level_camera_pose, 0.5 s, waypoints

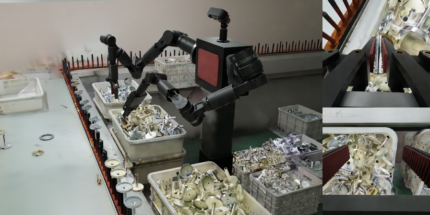R -296 711 2148, 2 100 2, -34 -1 94, 86. L -211 761 1957, -41 77 49, 77 -1 64, 10. Camera 935, 0 34 94, 100 0 0
R426678787502600502466499594086 L447690739459577549577499564010

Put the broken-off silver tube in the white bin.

L447696739458576549576500565006
